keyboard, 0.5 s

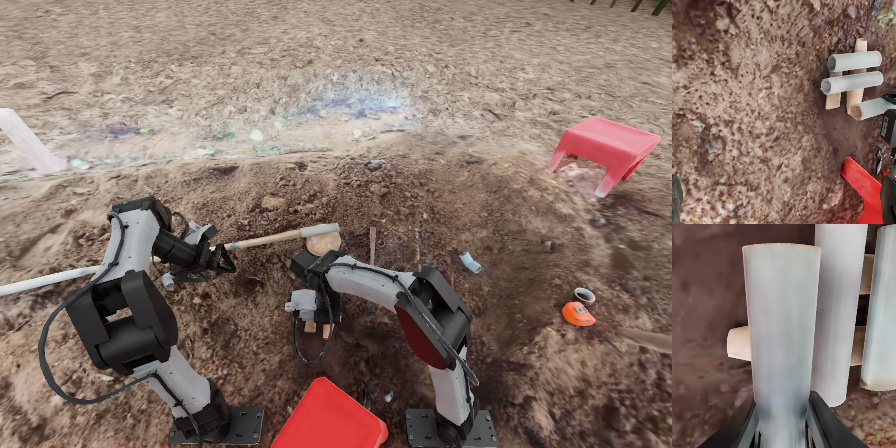R -11 765 338, 0 100 2, 0 -2 100, 24. L -291 634 391, 50 86 6, 86 -50 -3, 96. Camera 835, 1 75 66, 100 -2 0

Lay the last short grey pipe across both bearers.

R> a6 f11 s1 k1 l1 x7
